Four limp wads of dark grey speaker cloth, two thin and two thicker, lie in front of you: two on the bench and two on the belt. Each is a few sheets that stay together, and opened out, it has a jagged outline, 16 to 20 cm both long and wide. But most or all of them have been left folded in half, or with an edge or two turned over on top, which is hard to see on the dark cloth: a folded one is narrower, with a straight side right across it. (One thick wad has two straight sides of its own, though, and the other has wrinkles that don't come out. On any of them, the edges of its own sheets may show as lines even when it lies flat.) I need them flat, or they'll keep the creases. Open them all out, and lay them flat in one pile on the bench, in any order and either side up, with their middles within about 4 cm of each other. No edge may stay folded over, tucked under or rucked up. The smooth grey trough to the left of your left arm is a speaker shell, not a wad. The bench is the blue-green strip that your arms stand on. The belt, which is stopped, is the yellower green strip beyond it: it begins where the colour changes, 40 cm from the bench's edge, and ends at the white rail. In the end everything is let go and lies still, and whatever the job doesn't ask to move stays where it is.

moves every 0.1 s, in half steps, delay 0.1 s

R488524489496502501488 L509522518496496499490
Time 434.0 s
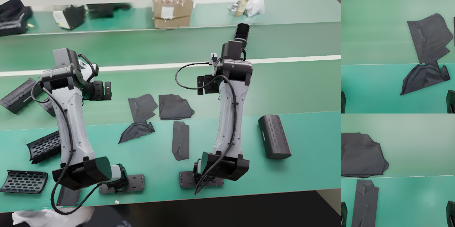C559 R541638362495587549600502506098 L429639355498586550600500504099

R476546477490506500488 L515546536490492498490
R468562467487508502493 L523566551486490497494
R476534475496510499500 L513554545490488498500
R482528476500512498487 L511550549494486499490
R482534478500514498487 L514550552496484499490
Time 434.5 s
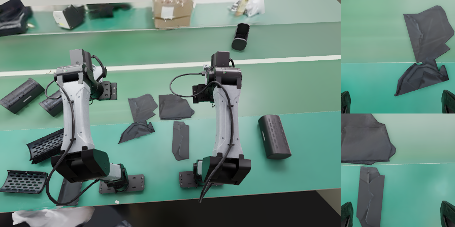C559 R536649357493592539600505506084 L432648360498591542600499506087

R473550470494514497493 L521562561492484498494
R484534478498514498500 L515552550493486496500
R483534480498516498488 L513552549492484498489
R484538478498516498488 L515552550494484499490
R475552471494516497493 L523564558490484498494
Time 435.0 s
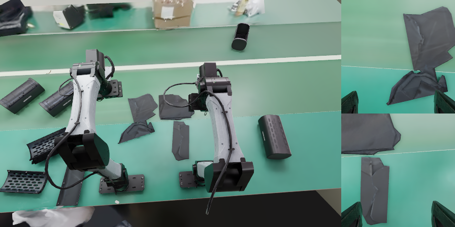C559 R530659352495594533600504502066 L436658369497593536599498513072

R483536480496514497500 L518554544492488498500
R485536481498516498487 L516556544492486498489
R483540480498516500487 L517554546492486498490
R475554471494516499493 L524566556490484498494
R484538478496514499500 L519552547492488498500
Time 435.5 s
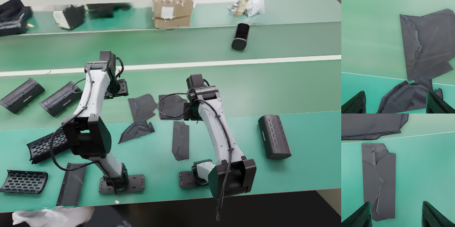C559 R525669347497596526600504498050 L439668376496595530598498519060

R483536480498516498488 L519542551494486499489
R481542480496516497488 L519536557496486499490
R475552473494514499493 L523544562496486499494
R484540478496514499500 L521544547494488499500
R489534486498514498487 L517540536494490499489
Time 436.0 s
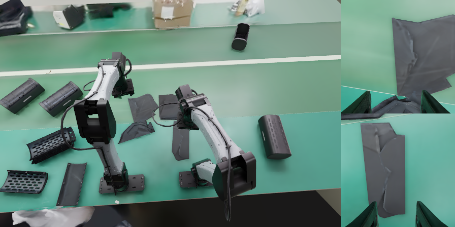C559 R518681340498598517600504493038 L444682385496598520597499526049

R490528490498514498487 L515526536496490499490
R490528488496512497493 L515524536498490500495
R492526488496510497500 L516524532496492499500
R496524489496510497500 L514524523496494501500
R498522489497508495500 L510518520496494501500
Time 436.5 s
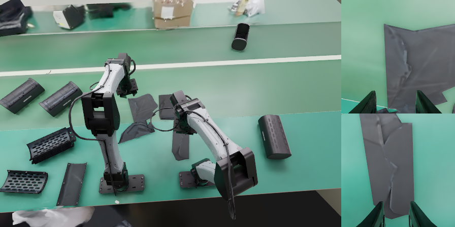C559 R515687338497599515599504488026 L446689391496599517595498531039

R498518489497508495500 L509516514496496501500
R498518491497506495500 L509514514496496501500
R500516490497506495500 L510516512494496501500
R500518490495506495500 L510518512494496501500
R502514490497504495500 L509514506494498501500
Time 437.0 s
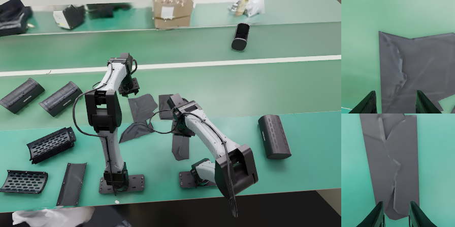C559 R513690336498599514599504486026 L447691394496599516594498533039

R505508493497504495500 L508510500494498501500
R507504495 L507506497
R507502495 L507504497
R507502495 L507504497
R507502495 L507504497
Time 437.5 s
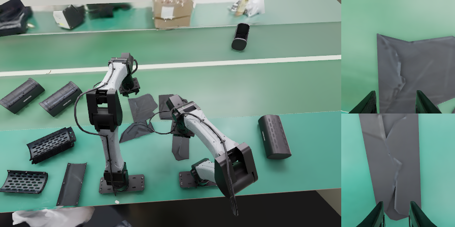C559 R513691336498599513599504486026 L447692395496599516594498534039

R507502495 L505506495
R507502495 L502506492
R505502497 L500504490
R504502499 L498502491
R503502496 L497500493
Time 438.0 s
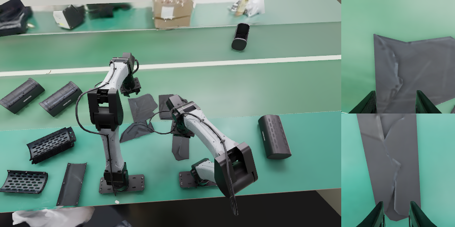C559 R513691336499599513599503484026 L448693396496599515594499534039

L499500496
hold
hold
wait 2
R502528490494500501500 L502526492494500499500
R502558482485500503500 L502554482489500496500
